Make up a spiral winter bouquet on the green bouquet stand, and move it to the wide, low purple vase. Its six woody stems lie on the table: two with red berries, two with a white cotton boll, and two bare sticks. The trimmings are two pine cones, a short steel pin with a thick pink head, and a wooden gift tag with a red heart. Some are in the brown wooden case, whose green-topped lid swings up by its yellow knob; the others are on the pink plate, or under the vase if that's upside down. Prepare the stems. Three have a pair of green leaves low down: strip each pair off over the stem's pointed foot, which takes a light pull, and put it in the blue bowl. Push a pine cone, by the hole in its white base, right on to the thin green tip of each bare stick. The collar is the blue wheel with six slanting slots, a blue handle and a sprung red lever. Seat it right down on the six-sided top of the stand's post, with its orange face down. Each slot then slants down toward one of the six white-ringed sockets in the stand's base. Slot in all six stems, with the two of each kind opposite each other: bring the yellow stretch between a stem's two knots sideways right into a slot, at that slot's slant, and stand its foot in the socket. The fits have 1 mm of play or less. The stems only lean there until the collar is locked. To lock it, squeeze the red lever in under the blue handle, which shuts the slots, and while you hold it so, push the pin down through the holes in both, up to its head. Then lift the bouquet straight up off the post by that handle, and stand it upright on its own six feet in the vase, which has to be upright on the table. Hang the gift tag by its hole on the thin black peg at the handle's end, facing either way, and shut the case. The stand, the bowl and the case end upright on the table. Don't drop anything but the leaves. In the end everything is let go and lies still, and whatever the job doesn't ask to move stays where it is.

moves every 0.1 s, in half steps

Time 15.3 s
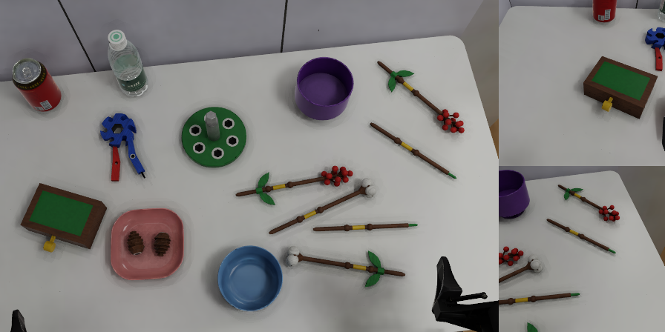C569 R578687284502548588600505495106 L407693262472553581595501532107

L500482518496500498479
L500464534493500495479
L502442569491500493490
L505428595489502491500
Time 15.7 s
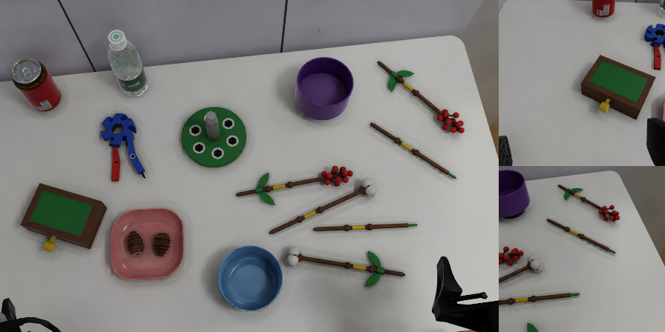C569 R578687284502548588600505495106 L407690266473558577595501532086

L506438603491502491500
L508454600493500491500
L507464593493500493500
L509474592493500495500
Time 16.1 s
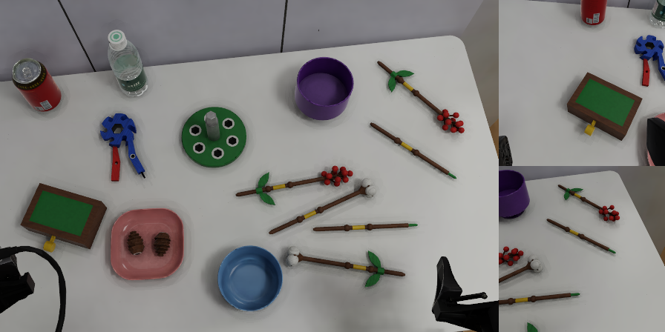C569 R578687284502548588600505495106 L408683282477566572595498532086

L511480594492502497500
L513486594493502495500
L513492594495500495500
L517500593495500495500
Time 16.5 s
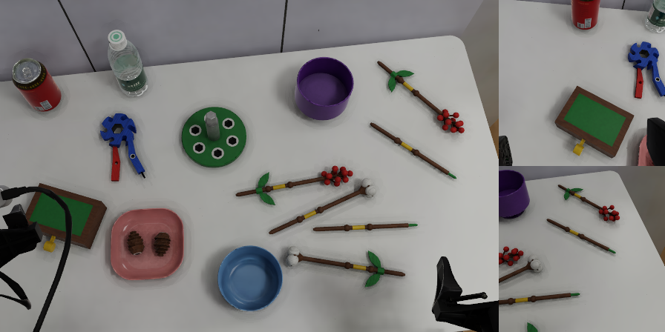C569 R578687284502548588600505495106 L410682296479571567595498532086

L519504593495500495500
L519510591494502497500
L519514591494502497500
L522518589494502497500
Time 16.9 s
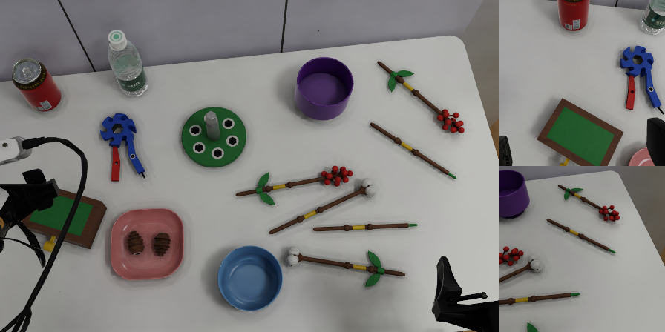C569 R578687284502548588600505495106 L413686312481577561595498532086

L524524587496502498500
L524528585496502498500
L524532583496500498500
L525536580496500498500
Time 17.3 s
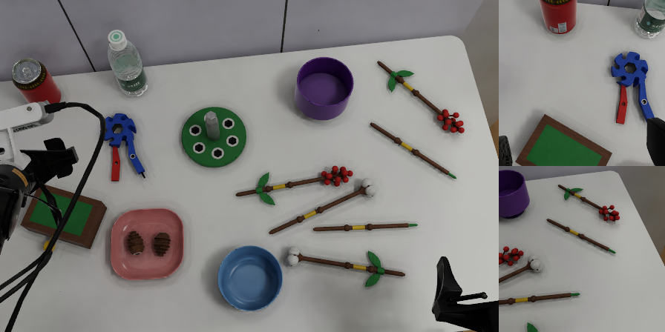C569 R578687284502548588600505495106 L417693325483580557595498532086

L527540578496502498500
L527542576496502498500
L527546574496502498500
L530550570496502498500
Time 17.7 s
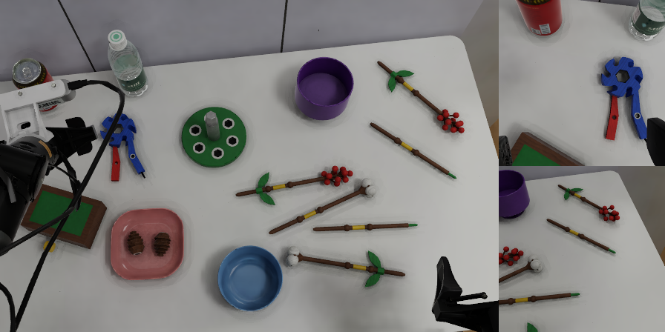C569 R578687284502548588600505495106 L420702335484584553595498532086

L530552568496502498500
L531556564496502498500
L529558560496502498500
L529560558496502500500
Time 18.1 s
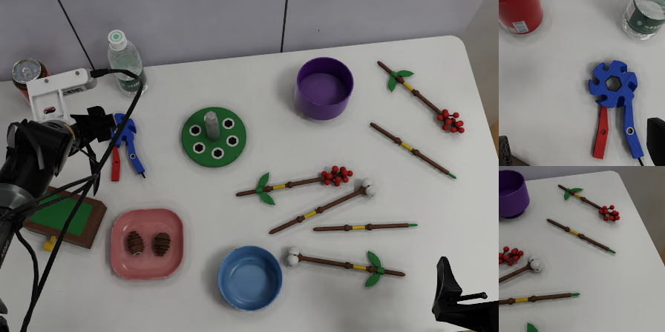C569 R578687284502548588600505495106 L425713344486586548595498532086

L530562554496502500500
L532564552496500498500
L530564550496500498500
L531564546498502498500
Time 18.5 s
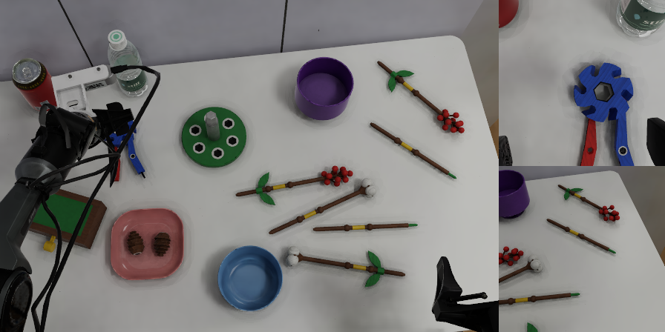C569 R578687284502548588600505495106 L429726351486589544595499532086

L527558540498502500500
L524550533
L521540529500502500500
L517526524
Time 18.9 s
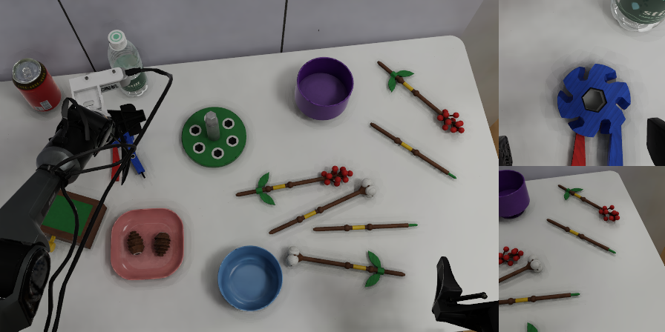C569 R578687284502548588600505495106 L431735355486590541595500532086

L516520520500502498500
L516516518
L514516516
L514514514
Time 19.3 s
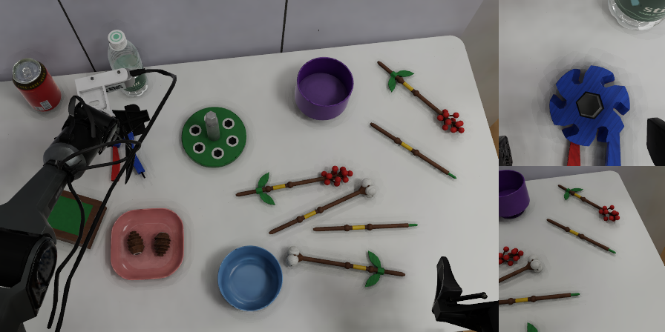C569 R578687284502548588600505495106 L432739356487591540595500532086

L514512514
L514512516
L514512516502502500500
L510506513
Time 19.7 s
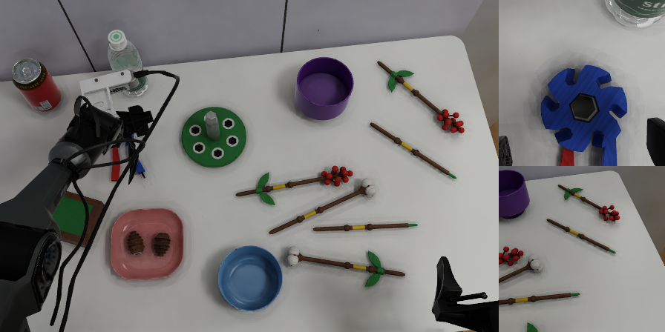C569 R578687284502548588600505495106 L433741357487591540595499532086

L509500511
L507496509
L507496509
L507496509
L507498507
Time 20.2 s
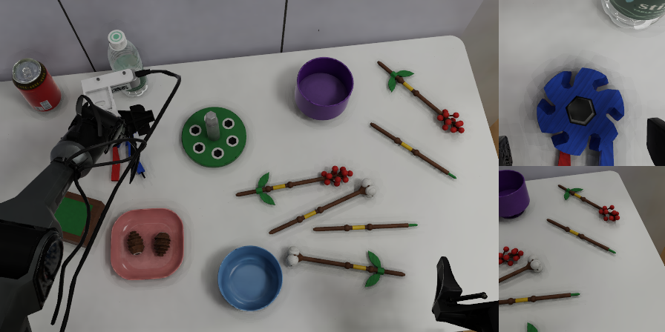C569 R578687284502548588600505495106 L434742358487591540595499532086

L505498505
L502498504
hold
hold
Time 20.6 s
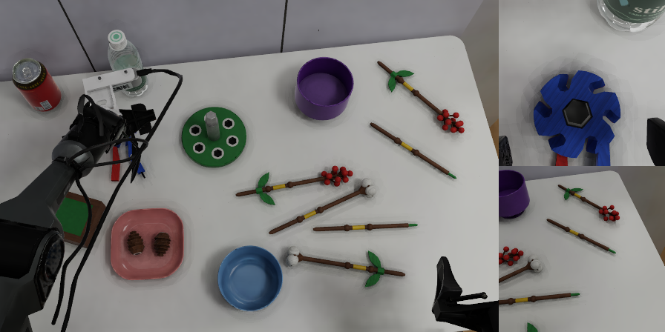C569 R578687284502548588600505495106 L434741358487590541595499531086

hold
hold
R500502500 L499510506
R502504500 L497520510
R502504500 L494532513
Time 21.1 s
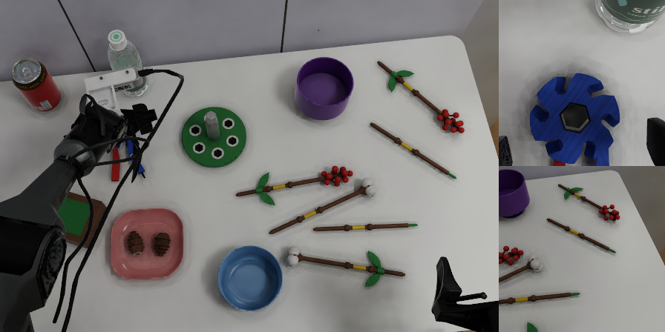C569 R577688284502548587600505495106 L435743359487590541595499531086

L492540515
R488484513504494502480 L488540517
R475468525507488505480 L488536517
R457450537511480509490 L486524514
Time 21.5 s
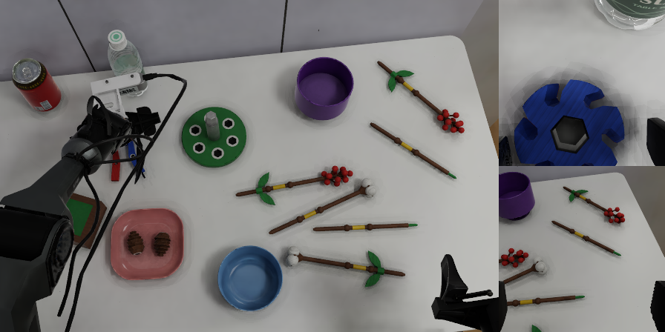C569 R576686286499547588600507498087 L435750361488591540595500530086

R446436544514474514500 L488516513
R446436544514474514500 L489510509
R444436544514474516500 L491506505
R440436543514474518500 L492502503
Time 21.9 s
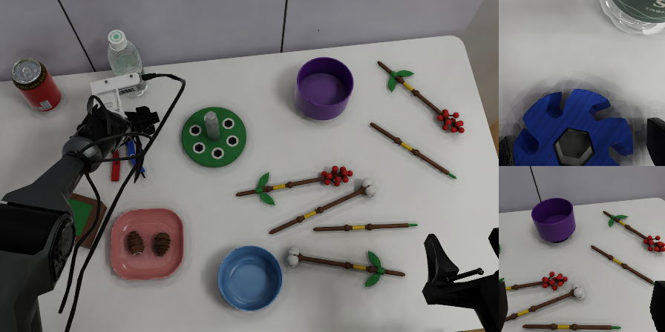C569 R567677292482541590598515513087 L434752362488591541595499530086

R443438541514476518500 L490500503
R441438539514476520500 L492500501
R437436541514476522500 L492500501
R441440537512478520500 L492500501
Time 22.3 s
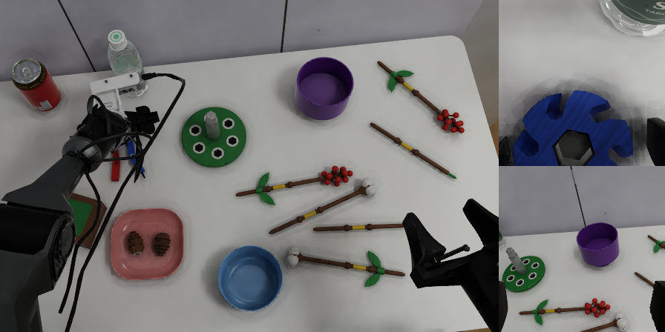C569 R559670298468534589594523525087 L434752363488590541595499530086

R439440539512478522500 L492500499500500498460
R437442539511478524500 L496500500500500498460
R439444537511480524500 L498500500500500500460
R439444541509484525500 L500500498498500500460
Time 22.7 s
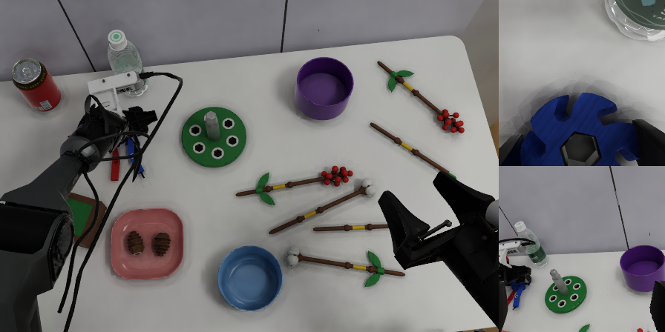C569 R547661304452524584586534539087 L433752363488590541595499531067

R436444545507486527500 L500500498498500500460
R436446545507486527500 L500500498498500500460
R438450549505490527500 L500490496
R439454555503494527500 L498480496
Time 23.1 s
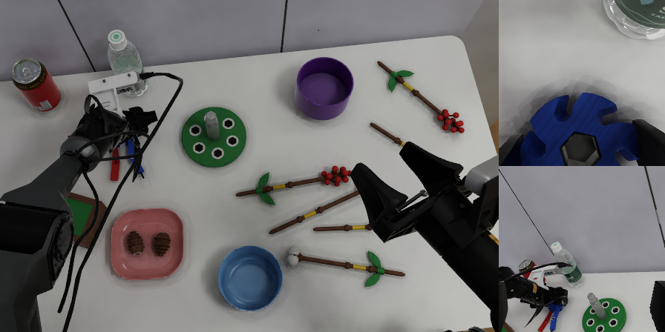C569 R538655310443516581578542546087 L433752363488590541595499530067

R441458557501496526500 L498472496
R440468561499498526500 L500456498
R442478568497502526500 L506440503
R444486566495504524500 L507434505502502500490
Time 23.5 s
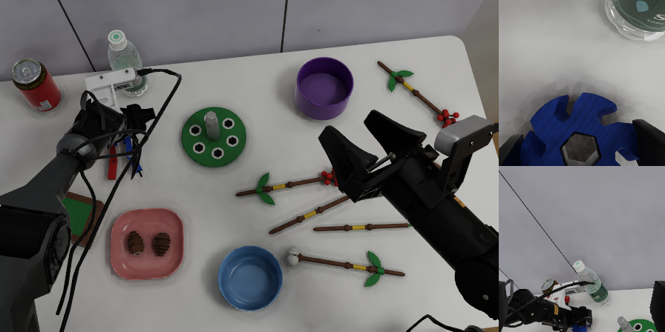C569 R527651321440509580570554546087 L433747362487591539595500531067

R446500566493506521500 L523432507504506500490
R446512564492508519500 L539434509504512500490
R448518560492510515500 L549436510504514500490
R451534553493512511500 L563436510506516499490
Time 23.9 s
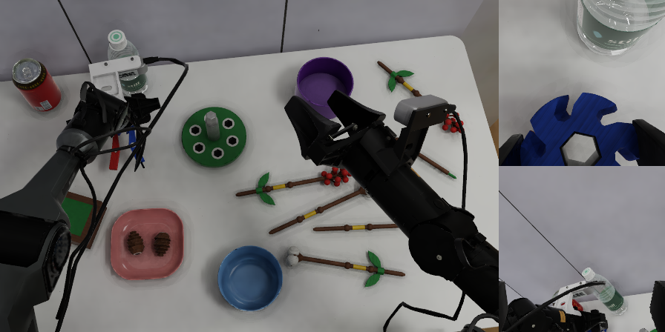C569 R517656331442509581566564540087 L438739364489590541597500526067

R454546545491514509500 L571436511506518499490
R457552541491514507500 L577436509506520499490
R458564531490514503500 L580440504504522500490
R461570522490512501500 L583442500502522500490
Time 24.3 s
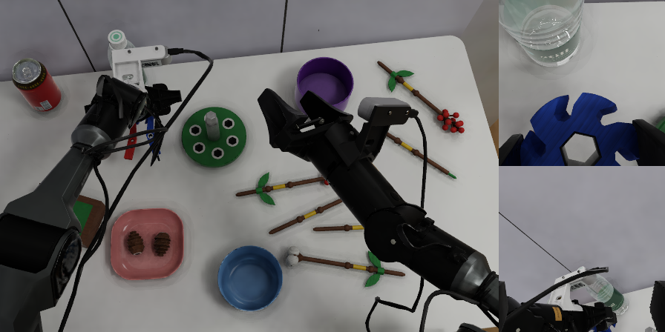C569 R510665336447512584566569531087 L449731366494589544599499515067

R464572516490512497500 L583446496502522500490
R467578508491512495500 L584452490502524500490
R468582502491514493500 L587460484500524500490
R470584498493514491500 L585464482498524500490
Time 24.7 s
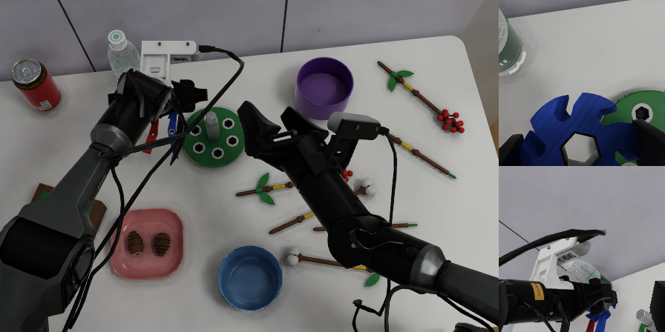C569 R504678337452518586569569523087 L462724366500589545600499503067

R470584496495514487500 L585468478496524500490
R468584494496514485500 L586478474496526502490
R469578492498514486500 L580486471494524501490
R469578492500514482500 L565496476496520502490
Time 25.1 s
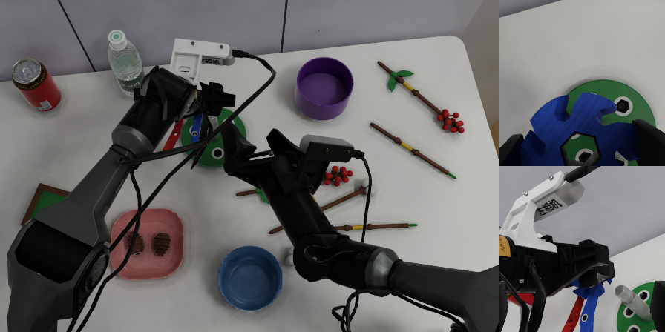C569 R498692335460525588575564516087 L475720362506590543599499490067

R468574494502514480500 L551502482498516502490
R466570496504514480500 L542506485498512500490
R468568496506514481500 L527508491498508500490
R470562496508514483500 L519508494
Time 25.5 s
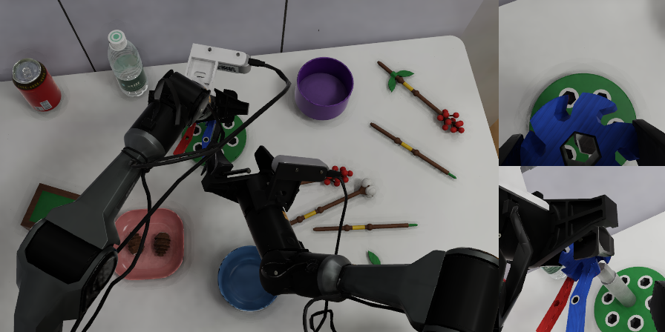C569 R493704333469527591582556512087 L480722361508591542599499484067

R474552497508512485500 L511508495
R480542498508510487500 L508508497
R486528498507508491500 L508508497
R490524499505506491500 L508504497
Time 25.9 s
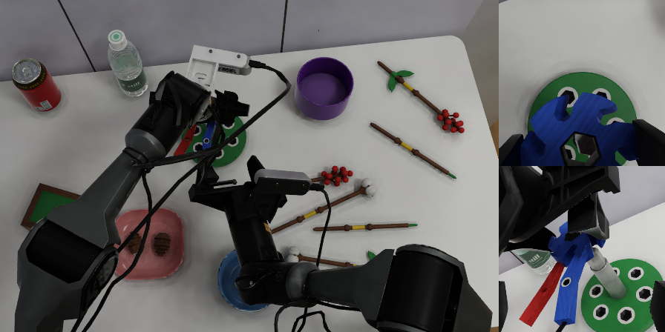C569 R490711333474527593586550509087 L480722361508591541599499484067

R492520499505506493500 L508504497
R492518499505504493500 L508502497
R492518499505504493500 L508502497
R492516499505504493500 L508502497
